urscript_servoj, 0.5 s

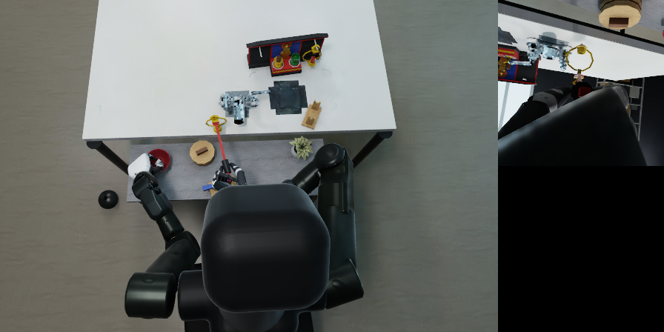R joints -73 -22 105 -37 -110 -9 69, 365 40 152, 87 15 -47, -24 96 -13, 21, tips -32 64 206, -23 102 200, -28 70 135, -50 80 129, -71 91 124. L joints -24 -2 35 2 89 7 -50, 463 311 -38, 50 -28 -82, 59 80 8, 21, tips 13 63 213, 7 106 209, 19 64 148, 41 72 143, 64 83 142. Camera 33 -11 1188, 30 -2 -95, -6 -100 0
servoj([-1.2776, -0.3923, 1.8275, -0.6513, -1.9200, -0.1490, 1.2052]) # right
rq_move(200) # right
set_thumb([-0.032, 0.064, 0.206]) # right
set_index([-0.023, 0.102, 0.200]) # right
set_middle([-0.028, 0.070, 0.135]) # right
set_ring([-0.050, 0.080, 0.129]) # right
set_little([-0.071, 0.091, 0.124]) # right
servoj([-0.4142, -0.0393, 0.6063, 0.0367, 1.5544, 0.1266, -0.8730]) # left
rq_move(199) # left
set_thumb([0.013, 0.063, 0.213]) # left
set_index([0.007, 0.106, 0.209]) # left
set_middle([0.019, 0.064, 0.148]) # left
set_ring([0.041, 0.072, 0.143]) # left
set_little([0.064, 0.083, 0.142]) # left

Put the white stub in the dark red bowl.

rq_move(255) # right
set_thumb([-0.031, 0.064, 0.206]) # right
servoj([-0.4404, -0.0259, 0.6014, -0.1135, 1.5831, 0.1229, -1.0565]) # left
rq_move(159) # left
set_thumb([0.012, 0.061, 0.214]) # left
set_index([0.007, 0.107, 0.209]) # left
